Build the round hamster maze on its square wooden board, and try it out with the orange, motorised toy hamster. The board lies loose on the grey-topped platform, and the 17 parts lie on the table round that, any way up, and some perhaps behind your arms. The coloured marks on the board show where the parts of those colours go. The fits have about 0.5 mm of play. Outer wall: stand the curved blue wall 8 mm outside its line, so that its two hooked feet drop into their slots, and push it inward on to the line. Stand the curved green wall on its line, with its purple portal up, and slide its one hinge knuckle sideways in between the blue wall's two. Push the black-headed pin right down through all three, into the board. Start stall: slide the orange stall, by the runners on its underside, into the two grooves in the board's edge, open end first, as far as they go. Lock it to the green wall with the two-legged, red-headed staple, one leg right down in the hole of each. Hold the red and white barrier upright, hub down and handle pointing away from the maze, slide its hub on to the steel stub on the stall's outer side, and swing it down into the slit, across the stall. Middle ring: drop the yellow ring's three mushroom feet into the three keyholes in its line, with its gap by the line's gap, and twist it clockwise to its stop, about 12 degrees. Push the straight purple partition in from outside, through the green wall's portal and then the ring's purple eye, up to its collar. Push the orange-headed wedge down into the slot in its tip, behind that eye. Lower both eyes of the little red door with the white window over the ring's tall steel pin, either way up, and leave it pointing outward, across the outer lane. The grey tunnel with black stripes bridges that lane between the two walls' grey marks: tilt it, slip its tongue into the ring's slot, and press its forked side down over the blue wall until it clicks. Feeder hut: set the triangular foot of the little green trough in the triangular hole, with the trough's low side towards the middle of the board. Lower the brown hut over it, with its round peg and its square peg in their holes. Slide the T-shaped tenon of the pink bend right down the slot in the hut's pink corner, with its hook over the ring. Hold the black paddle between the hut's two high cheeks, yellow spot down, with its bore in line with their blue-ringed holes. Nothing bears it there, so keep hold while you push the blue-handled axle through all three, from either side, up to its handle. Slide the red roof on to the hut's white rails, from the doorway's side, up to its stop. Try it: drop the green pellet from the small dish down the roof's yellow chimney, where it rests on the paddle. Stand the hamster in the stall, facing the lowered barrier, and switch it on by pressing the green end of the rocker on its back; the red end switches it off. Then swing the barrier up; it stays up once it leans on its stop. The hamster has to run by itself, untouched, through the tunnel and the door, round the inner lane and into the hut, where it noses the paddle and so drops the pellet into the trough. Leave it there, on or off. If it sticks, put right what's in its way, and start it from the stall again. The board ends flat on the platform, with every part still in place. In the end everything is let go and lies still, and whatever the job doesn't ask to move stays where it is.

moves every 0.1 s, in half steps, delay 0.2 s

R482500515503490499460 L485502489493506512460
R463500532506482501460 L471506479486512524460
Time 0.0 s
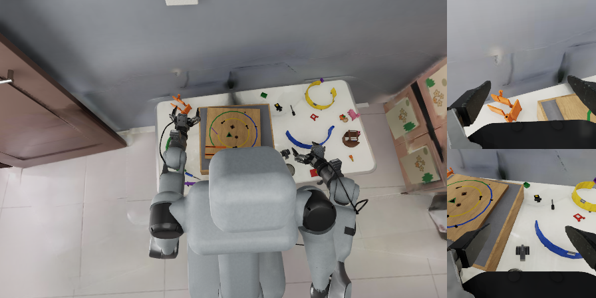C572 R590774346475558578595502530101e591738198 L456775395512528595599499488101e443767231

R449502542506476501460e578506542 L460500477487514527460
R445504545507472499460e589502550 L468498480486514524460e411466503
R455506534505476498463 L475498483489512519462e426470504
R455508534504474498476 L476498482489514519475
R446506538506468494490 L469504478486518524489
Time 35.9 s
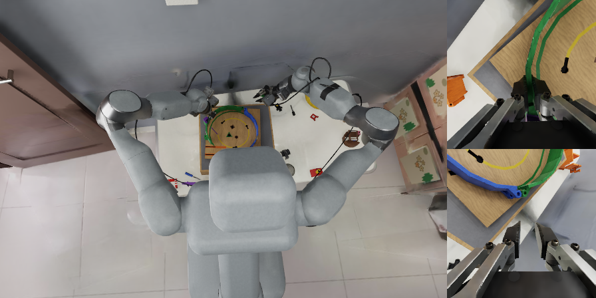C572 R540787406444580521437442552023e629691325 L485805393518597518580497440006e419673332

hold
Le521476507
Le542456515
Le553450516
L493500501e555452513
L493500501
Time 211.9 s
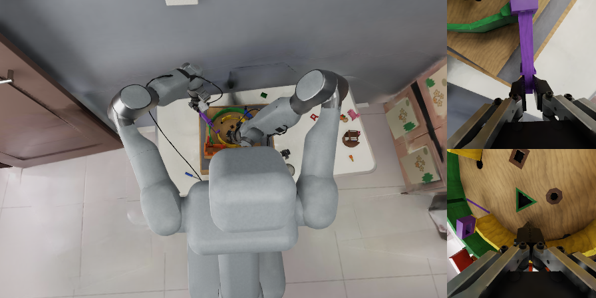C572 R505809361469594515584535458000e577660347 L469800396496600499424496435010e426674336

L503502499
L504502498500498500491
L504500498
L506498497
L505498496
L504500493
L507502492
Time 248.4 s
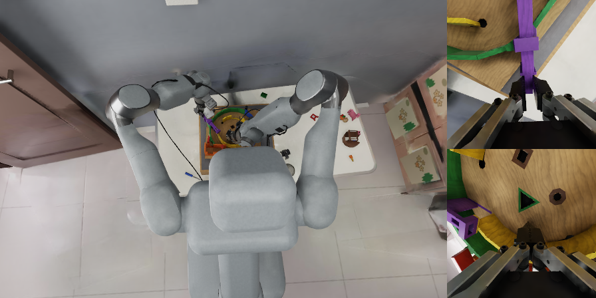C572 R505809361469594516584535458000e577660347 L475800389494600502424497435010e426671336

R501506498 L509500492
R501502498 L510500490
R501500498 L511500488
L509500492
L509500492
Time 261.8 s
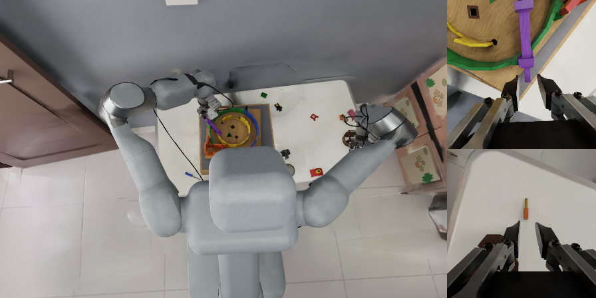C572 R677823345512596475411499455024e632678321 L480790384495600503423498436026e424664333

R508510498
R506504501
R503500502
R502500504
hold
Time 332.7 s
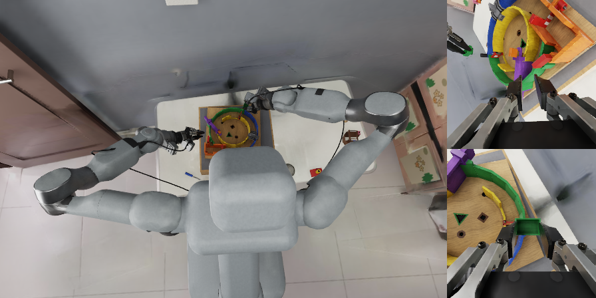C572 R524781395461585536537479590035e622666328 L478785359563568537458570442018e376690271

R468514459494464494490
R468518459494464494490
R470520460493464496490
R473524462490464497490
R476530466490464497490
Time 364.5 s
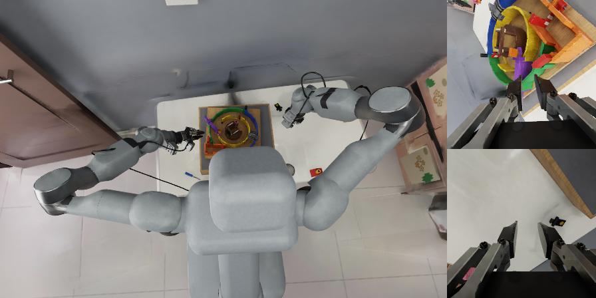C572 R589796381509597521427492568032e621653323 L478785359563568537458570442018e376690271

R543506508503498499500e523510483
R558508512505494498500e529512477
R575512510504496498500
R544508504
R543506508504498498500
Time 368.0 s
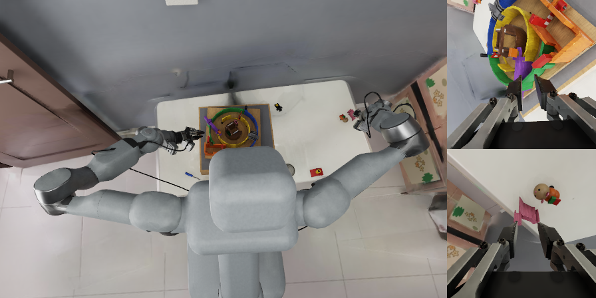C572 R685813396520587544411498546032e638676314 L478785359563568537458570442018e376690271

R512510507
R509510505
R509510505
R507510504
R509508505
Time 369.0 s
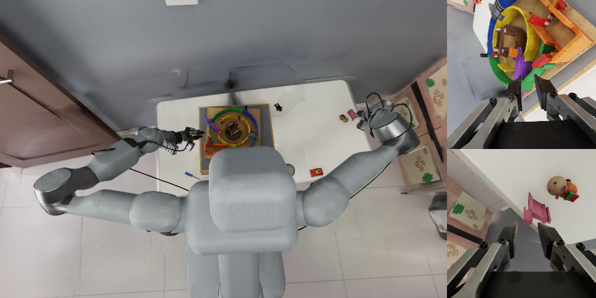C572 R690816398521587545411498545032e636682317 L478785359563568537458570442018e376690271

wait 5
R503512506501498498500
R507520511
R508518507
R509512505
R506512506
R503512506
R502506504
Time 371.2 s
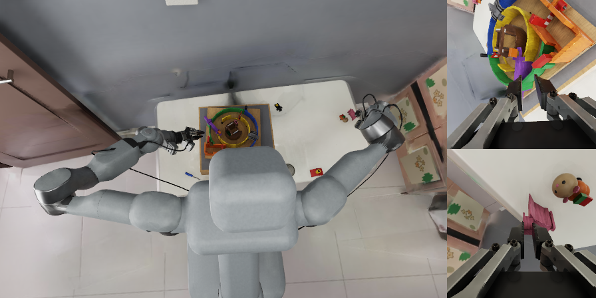C572 R692823402521586546410499544014e632692321 L478785359563568537458570442018e376690271

hold
hold
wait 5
R495482504
R485462510499498502490
R461456524500494504490
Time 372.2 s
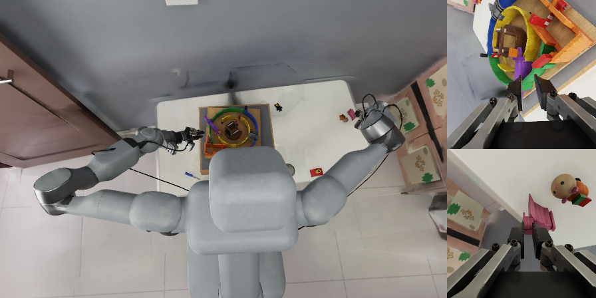C572 R692823402521586546410499544014e632691321 L478785359563568537458570442018e376690271

R447460530499492506490
R441468527499492506490
R440468528500492504490
R437468526499490506490
R434466527499490506490
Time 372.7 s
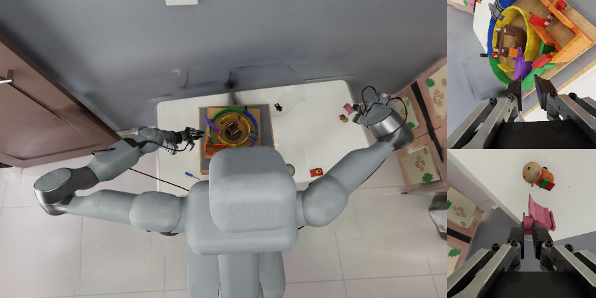C572 R682814407516587546408496539014e633681321 L478785359563568537458570442018e376690271

R424456528500490504490
R410448529500486504490
R412452526499486506490
R426460520500490504490
R437466515499492502490e501474489
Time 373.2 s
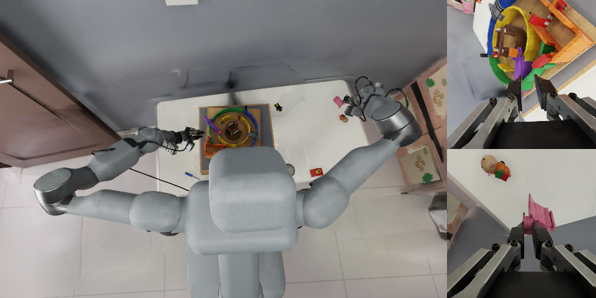C572 R664803414508588546405493530014e631671321 L478785359563568537458570442018e376690271

R431470512498490503490e500476491
R424468517502490505490
R428470514501490503490
R425472511501488503490
R424474508501488503490
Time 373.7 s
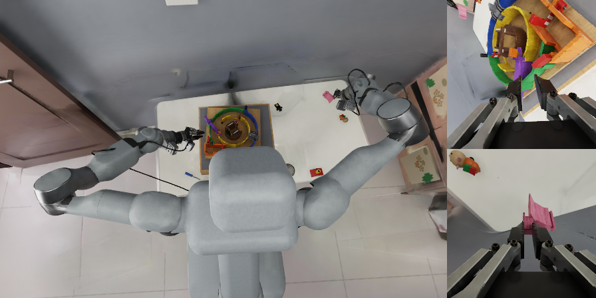C572 R647795417502589546403491522014e630664319 L478785359563568537458570442018e376690271

R427476507499490502490
R424478508499490502490
R421478506501490503490
R423480502501490503490
R424482501501488503490
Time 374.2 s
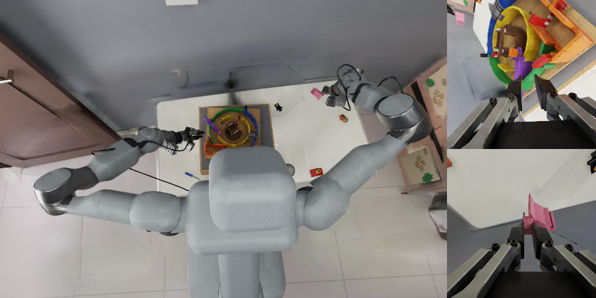C572 R630789419497589546401490513014e628658320 L478785359563568537458570442018e376690271

R422482500501488503490
R423484498499488502490
R421484497500488500490
R422486495502488501490e495492502
R421488494501488503490e495494502
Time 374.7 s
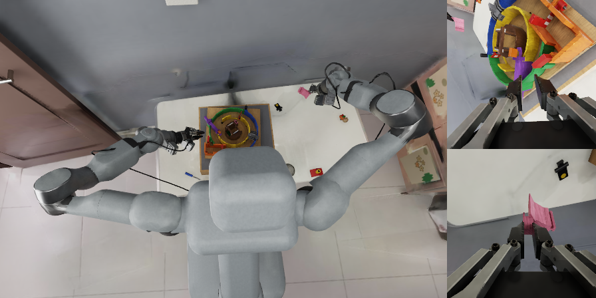C572 R612785418492589545401489504014e625654320 L478785359563568537458570442018e376690271

R423490491501488503490
R423490491502488501490
R422492488500488500490
R423492486500486500490
R424490484503486499490
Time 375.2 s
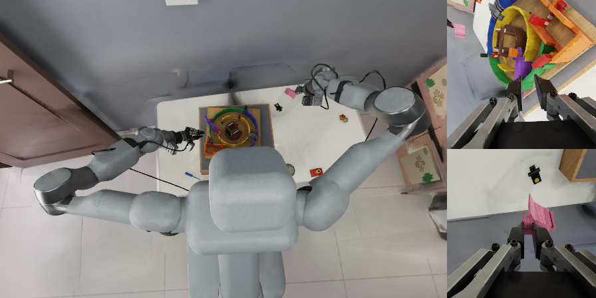C572 R593783416487588545401488494014e622651322 L478785359563568537458570442018e376690271

R426490481503486499490
R423492477500486500490
R425492478501486498490
R426492477503486499490
R426492472503486499490
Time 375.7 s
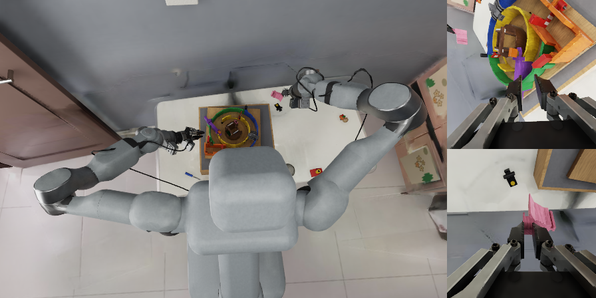C572 R575781412482588544402489482014e618648324 L478785359563568537458570442018e376690271

R429494471501486498490
R427494470501484498490
R431494468501484498490e486496508
R432496462501484498490e487496507
R432498462503484499490
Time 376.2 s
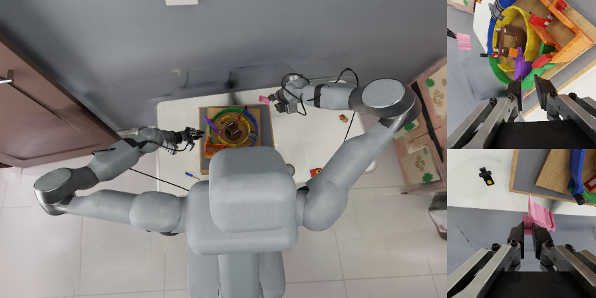C572 R558780405479588543405492470014e612645326 L478785359563568537458570442018e376690271

R433504455502484497490
R436506455502484497490
R434506454501482498490
R446510453502484497490
R456512457502486497490
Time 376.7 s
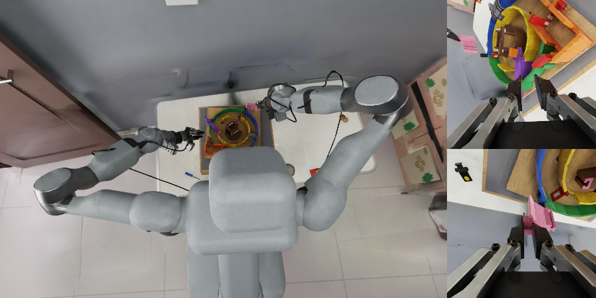C572 R542779396475587542410495457014e608644329 L478785359563568537458570442018e376690271

R464514459501488498490
R473510471501490498490
R477508476501492498490
R484510484
R489516487500496500490
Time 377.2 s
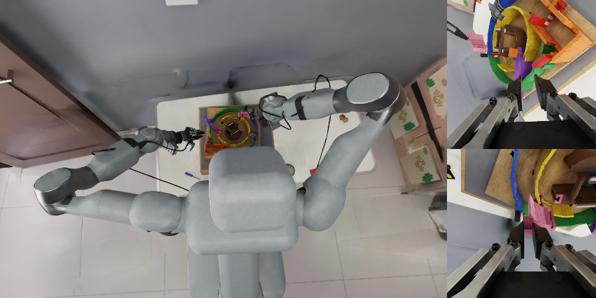C572 R533782387473587541415498448014e603644331 L478785359563568537458570442018e376690271

R493516492
R493514492498498499490
R495512493
R494512494501498498490
R494512494
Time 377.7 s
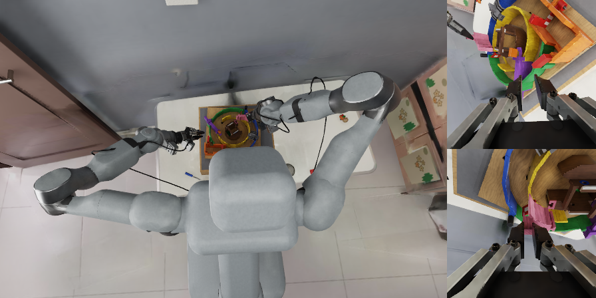C572 R531785385472587541416498446014e601645333 L478785359563568537458570442018e376690271

R495508493
R498504496
hold
hold
hold
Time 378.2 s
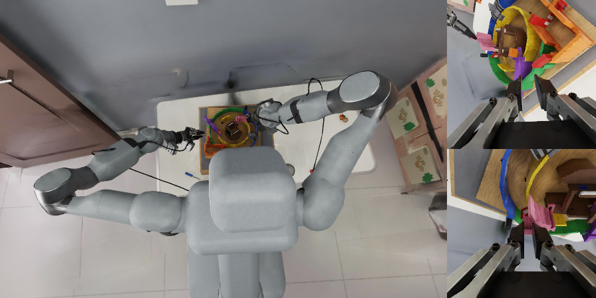C572 R531787384472587541416499445014e600646334 L478785359563568537458570442018e376690271

R498506499
R498510499500498500490
R501510498
R500508500
R500508500
R500506500
R500504500
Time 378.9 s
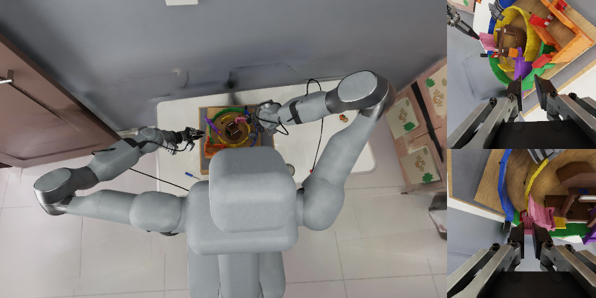C572 R531788383472587541417499444014e600647335 L478785359563568537458570442018e376690271

R500504500
R500506500
R500508500
R500508500
R500510500
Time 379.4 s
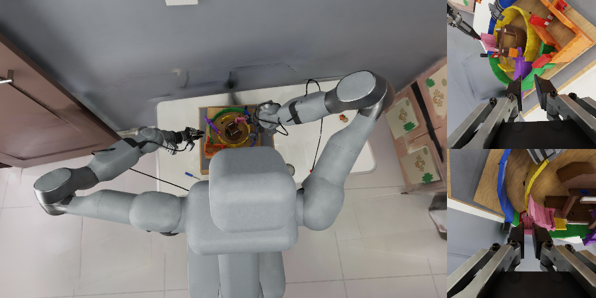C572 R531789383472587541417499444014e600648335 L478785359563568537458570442018e376690271

R502512501
R503510499
R500512500
R500514500
R500510500
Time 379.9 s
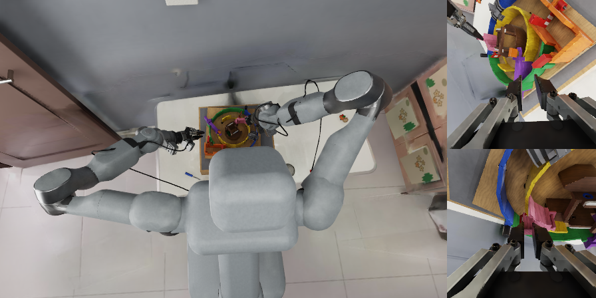C572 R531792384472587541417499444014e599650337 L478785359563568537458570442018e376690271

R502510501
R500512500
R500512500
R500512500
R500512500
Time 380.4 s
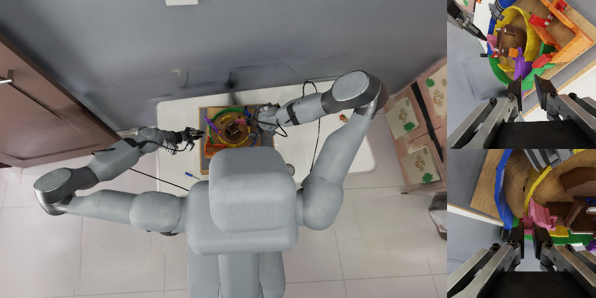C572 R531794384472587541417499444014e598652338 L478785359563568537458570442018e376690271

R503510499
R500510500
R500514500
R500512500
R501508498
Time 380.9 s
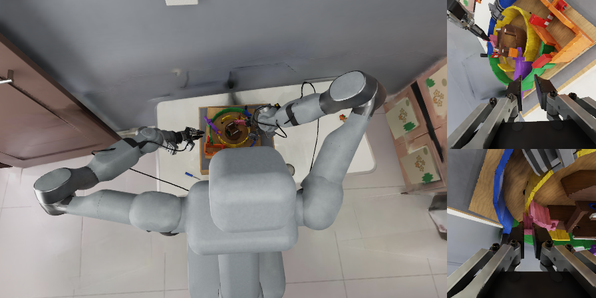C572 R531797384472587541417499444014e598653339 L478785359563568537458570442018e376690271

R500506500
R500506500
R500508500
R501506498
R501506498
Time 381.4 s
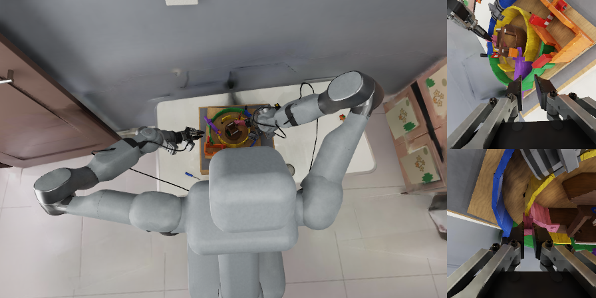C572 R531798384472587541417499445014e597655340 L478785359563568537458570442018e376690271

R502506497
R502504497
R502504497
R502504497
R502504497
R502504497
R502504497
R502504497
R502504497500500500517
R502504497500500500517
R502504497498500499514
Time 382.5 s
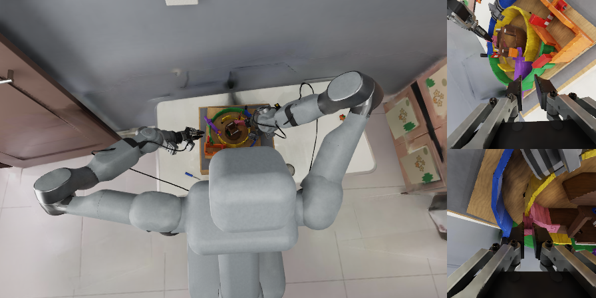C572 R530799384472586541417499444015e597655340 L478785359563568537458570442018e376690271

R501502498498500499505
hold
hold
hold
hold
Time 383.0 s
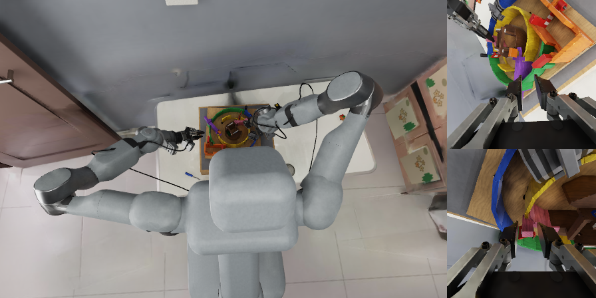C572 R531799383472587541417499444030e597655340 L478785359563568537458570442018e376690271

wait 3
R503492495 L492500493497500501500
R505484491 L485498487494498503500
R512470484 L485516482490494506511
R516462479 L491532479486494508511
R525462493501502503500 L491548467481494510508
R529468505502504505500 L491552463480492512500
R543484529502506504500 L489548462481494510500
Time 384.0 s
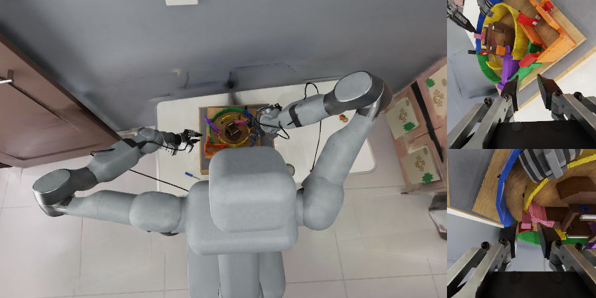C572 R533793381471587541417499444030e601651336 L474789355558575533457562435027e376690271

R550498542502508505500 L493540464483496509500
R554502551504508505500 L489536471486496508500
R557502550504508505500 L492532470486496508500
R559502547502506504500 L487534470486496508500
R564502550502506504500 L488532468486496508500
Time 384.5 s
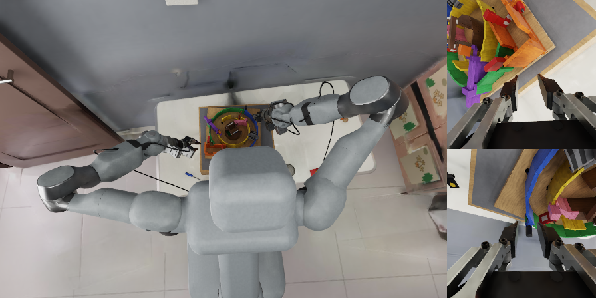C572 R543790389469584544414495448030e609650331 L471800348549584524456548424028e376691274

R565502548505506503500 L484532468485496510500
R568504546505506503500 L485528469487496511500
R566506542503506502500 L485528469488496509500
R567516540504506500500 L487526463486496508500
R565528535503504502500e525532496 L482528462485496510500
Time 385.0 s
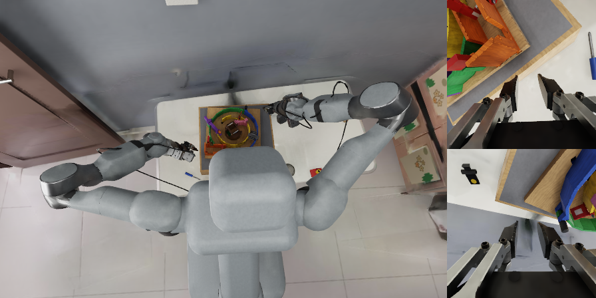C572 R557791400468582548413494452030e616652327 L467808341540590516455535418028e377692276

R566534530503504502500e524536498 L483526465487496511500
R560544527 L483524465488496509500
R553552521503502499500 L482522462486496508500
R554558514503502499500 L480522461485496510500
R551562508503502499500 L479522465487496511500
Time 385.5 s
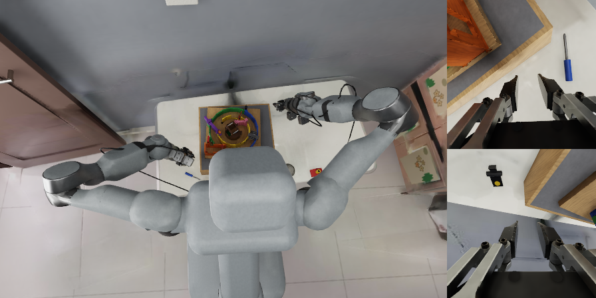C572 R571798408467580551412494453030e621660327 L462814332532595507456521413028e377692278

R545566505504500498500 L479520465487496511500
R543566501 L477520464487496511500
R539562499503500499500 L481516469490498510500
R532554500504498498500 L484514475491498508500
R527546497 L488512480493498505500
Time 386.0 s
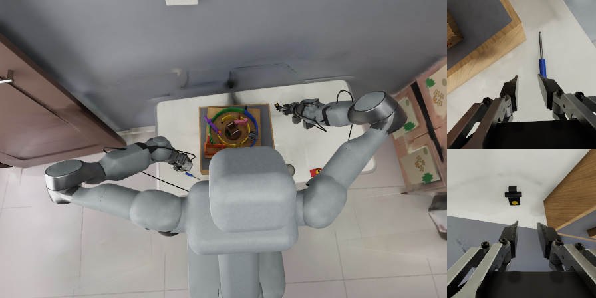C572 R582813411468578554412496453030e621671330 L456819324522598497458507410028e378693280

R521534500 L489510482493498505500
R515526502 L490508485495498504500
R508522502503498499500 L496510491
R502520504 L498512492496500502500
R501518503 L497510494
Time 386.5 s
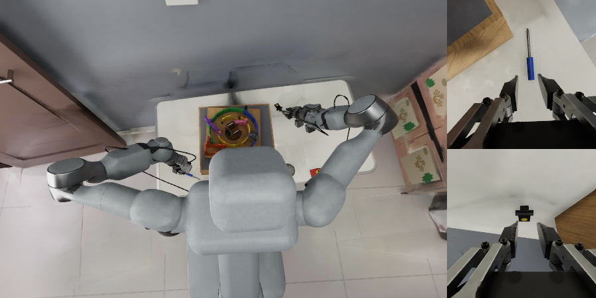C572 R588823411468578554412497452030e621678332 L454821320518598492459500409028e379694282

R500512504 L500508496
R502512504 L498510495
R501512503 L498510495
R501514503 L498510495499498502500
R500508504 L498506495
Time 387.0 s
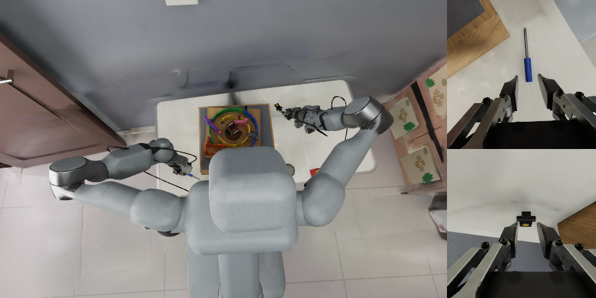C572 R588827411468577555412498452030e619682333 L454824319517598491459498409028e379695283

L499502497
hold
hold
hold
R497504501
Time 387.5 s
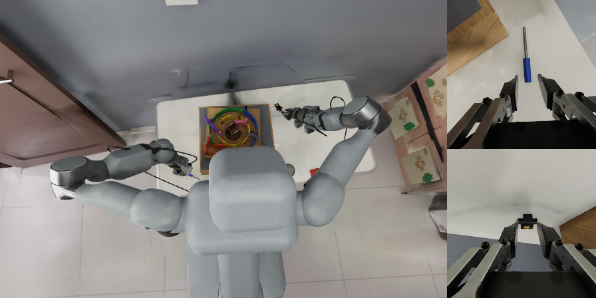C572 R588828412468577555412498452030e619683334 L453824319516598491459498409028e379695283

R495508504
R493510508501498498500
R495508509
R498508508
R500508509
R498508508
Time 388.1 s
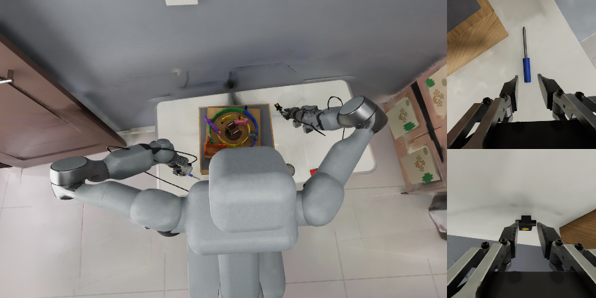C572 R587830413468577555413499451030e617685335 L453824319516598491460498409028e379695283

R495508509
R498506503
R498506503
R499508506
R495510509
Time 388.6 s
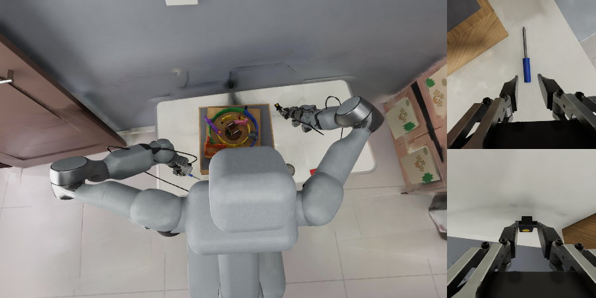C572 R586832415468577555413499451030e616687336 L453824319516598491460498409028e379695283

R499506506
R499506502
R503506499
R501508498
R502506501
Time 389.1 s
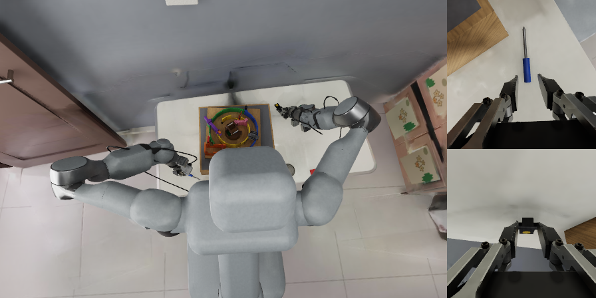C572 R585833416468577555413499451030e615689337 L453824319516598491460498409028e379695283

R500506500
R500506500
R501506498
R500500500
R500500500
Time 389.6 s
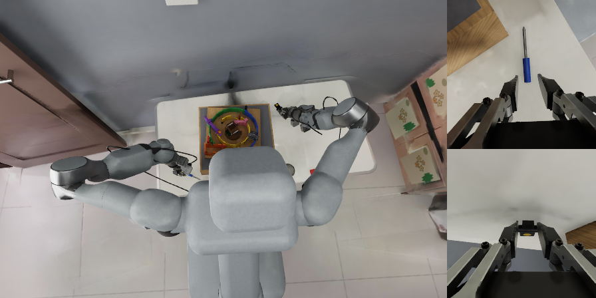C572 R585834417468577555413499451030e614690337 L453824319516598491460498409028e379695283

hold
hold
hold
R501500498500500500470
R501500498500500500470
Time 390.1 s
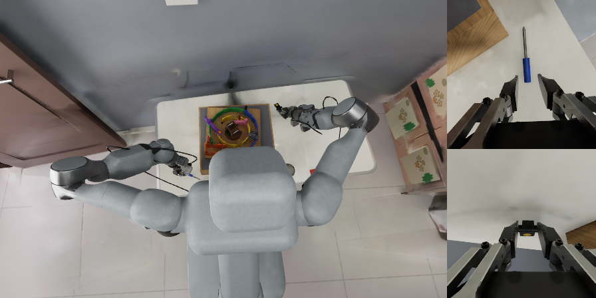C572 R585834417468577555413499451030e614690337 L453824319516598491460498409028e379695283

R500500500500500500481
R500500500500500500485
R501500498500500500485
R501500498500500500485
L501506498
L501512498499500497500
L504516498
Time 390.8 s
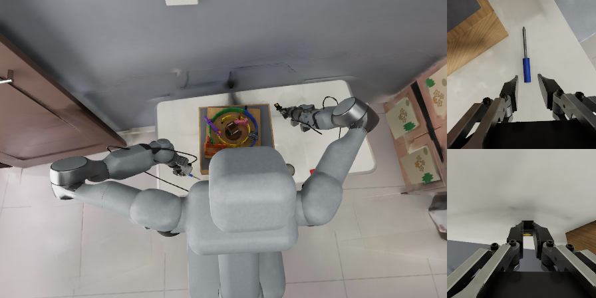C572 R585834417468577555413499451016e614690337 L453825319516598491460498409028e379695283

L501516498499500497500
L504510498
L503510499
L504512500
L503512499
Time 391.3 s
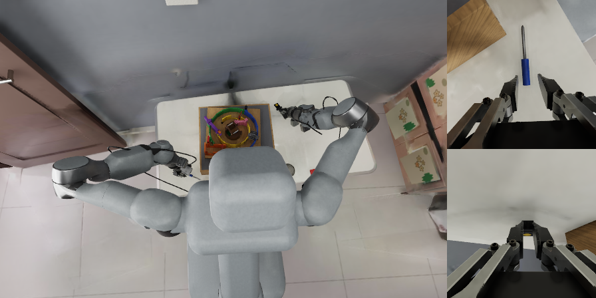C572 R585834417468577555413499451016e614690337 L454828318518598490460498408028e380696284

L504512498
L505512498
L504512498
L503510499
L502508501
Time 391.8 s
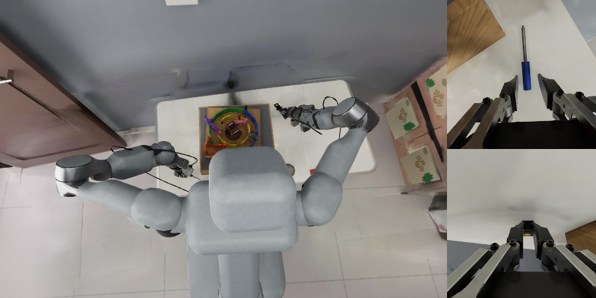C572 R585834417468577555413499451016e614690337 L454831318518598490460498409028e380698286

L502506501
L502506501
L502506501
L502506501
L500500500
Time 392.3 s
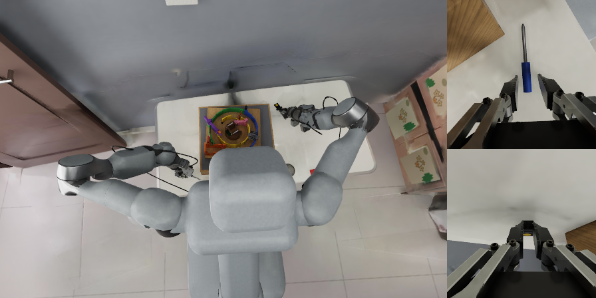C572 R585834417468577555413499451016e614690337 L454832318518598490460498408028e381699287

hold
L500498500
L500496500
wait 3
L501498503500500500471
L500498500500500500471
L502498501500500500481
L501498503500500500489
